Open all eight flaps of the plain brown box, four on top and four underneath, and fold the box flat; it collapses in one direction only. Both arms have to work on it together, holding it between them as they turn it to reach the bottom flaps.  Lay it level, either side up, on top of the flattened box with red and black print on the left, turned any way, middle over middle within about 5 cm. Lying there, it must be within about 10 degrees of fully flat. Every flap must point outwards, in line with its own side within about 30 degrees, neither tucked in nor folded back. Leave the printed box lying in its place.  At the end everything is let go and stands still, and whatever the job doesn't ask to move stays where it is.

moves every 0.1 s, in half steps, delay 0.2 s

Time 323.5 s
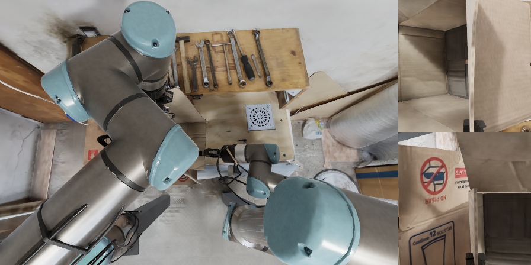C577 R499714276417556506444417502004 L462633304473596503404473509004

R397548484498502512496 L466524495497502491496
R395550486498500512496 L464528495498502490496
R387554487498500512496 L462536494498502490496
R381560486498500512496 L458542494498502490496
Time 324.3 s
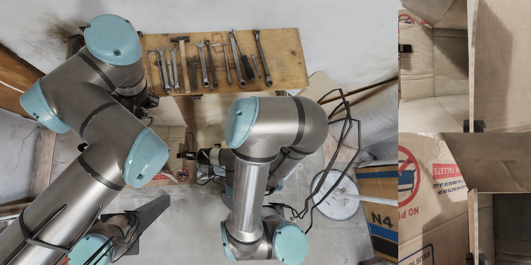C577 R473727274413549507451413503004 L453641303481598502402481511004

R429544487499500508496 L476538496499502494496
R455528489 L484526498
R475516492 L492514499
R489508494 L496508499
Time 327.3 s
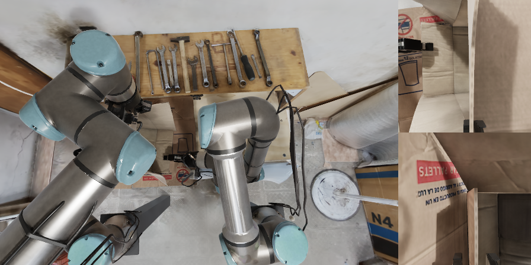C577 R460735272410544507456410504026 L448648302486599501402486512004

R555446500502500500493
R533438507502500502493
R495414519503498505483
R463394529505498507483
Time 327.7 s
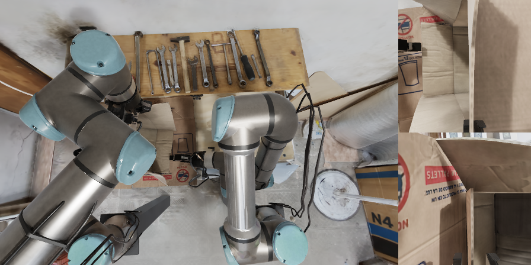C577 R468730272410544507456410504026 L448648302486599501402486512004

R414388535506496513483
R371386537505494519486
R334394538503492523490
R313400534502490525493
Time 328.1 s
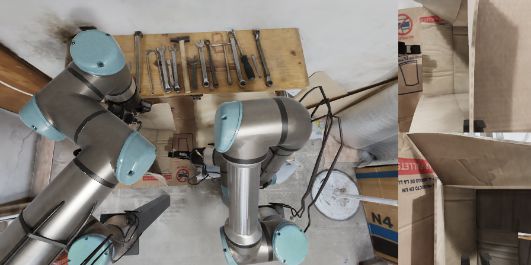C577 R464719276409541507459409502010 L448648302486599501402486512004

R296414526500486524494
R285426518501484522495
R289446504499482518500
R295468493498480516500
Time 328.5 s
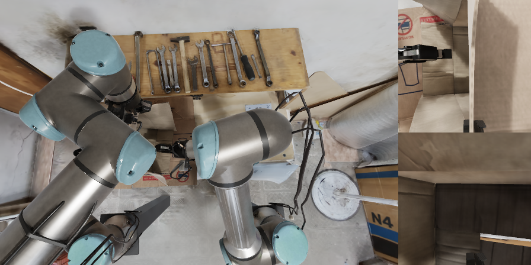C577 R443707280406533504467405499002 L448648302486599501402486512004

R326482488498482512500
R356492486499484508500
R403498489499488504500
R440502493500492502500
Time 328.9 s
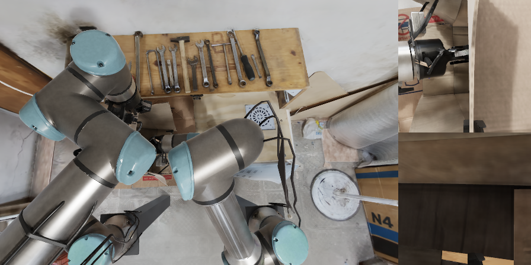C577 R419702281403526497474403497000 L448648302486599501402486512004

R468504495
R484506496
R492506497
R496506497
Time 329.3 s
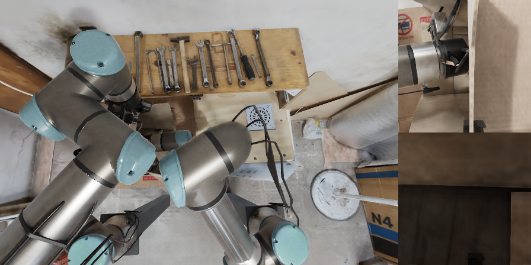C577 R410701280403524493476403496000 L448648302486599501402486512004

R498506498
hold
hold
hold
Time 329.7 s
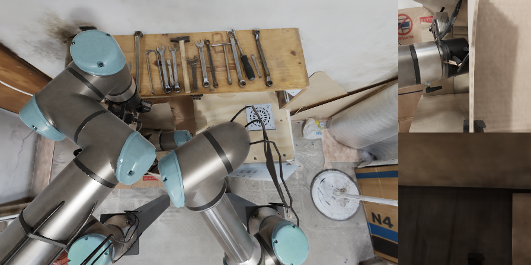C577 R409701280403524492476403496000 L448648302486599501402486512004

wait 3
R472498498500496500500
R444500496500492500500
R405500484498480498500
R375502471498470498500
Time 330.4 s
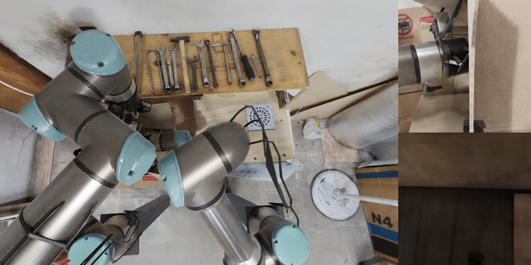C577 R409702279403524492476403496000 L448648302486599501402486512004

R377502443498458498500
R389500418498448498500
R417498408500450498500
R442498404500452500500
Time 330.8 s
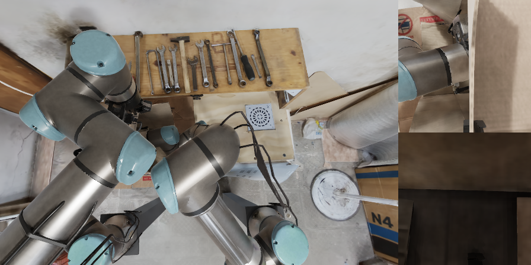C577 R396702276405525481476403494000 L448648302486599501402486512004

R464498428500466500500
R481496453500478500500
R511494494500498500500
R536492528500514502500
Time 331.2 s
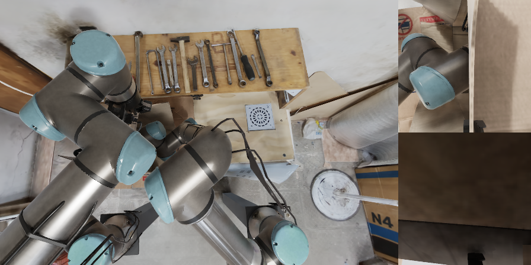C577 R388703266411526463476403489000 L448648302486599501402486512004

R572488574502540502500
R603486611501562504500
R611476634501580504500
R611466646501594506500
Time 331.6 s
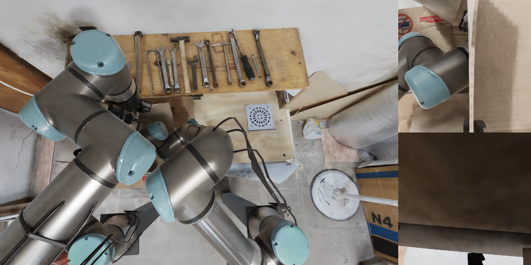C577 R392703268409526467476403490000 L448648302486599501402486512004

R593462634501590508500
R575460619503582509500
R526468593503566509500
R483476572501550506500
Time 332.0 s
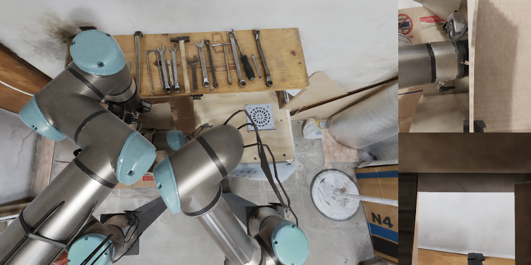C577 R404701284403525501475403498000 L448648302486599501402486512004

R433484567501546504500
R396490569501546504500
R398498588501552504500
R409500604501556504500
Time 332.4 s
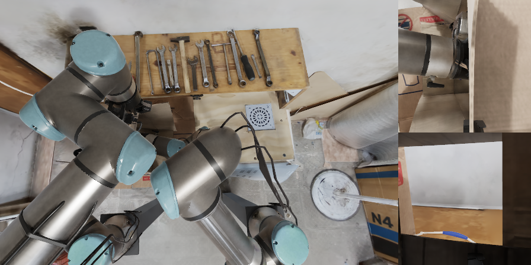C577 R404697294406522525478403503000 L448648302486599501402486512004

R437500606501552504500
R462500603501548504500
R494498554500524502500
R522498503500502500500
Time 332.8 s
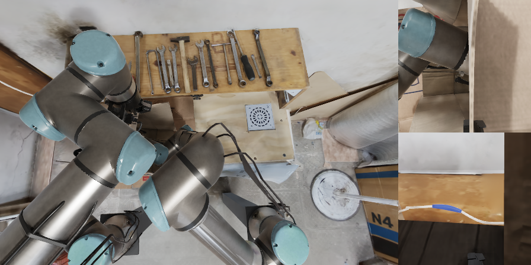C577 R393697306413521545481402507000 L448648302486599501402486512004

R551500441499474496515
R576502396497454493515
R574502388497448491540
R563510392496448489540
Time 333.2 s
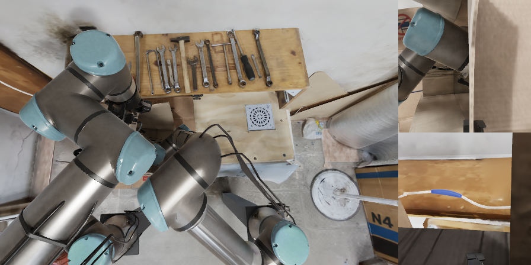C577 R394698308415521548481402508000 L448648302486599501402486512004

R548512410498456490540
R535512428498464490540
R504504450499474496540
R477496466500480502540
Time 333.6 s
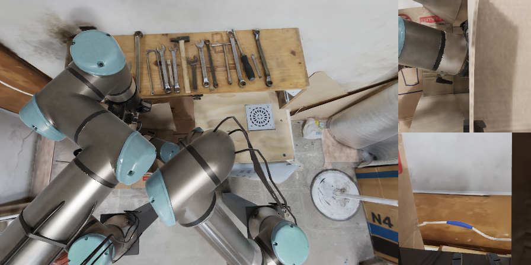C577 R402700295408526529475403505033 L448648302486599501402486512004

R438476482504488517540
R408458496506494529534
R397440500508496542525
R394420504511498548512
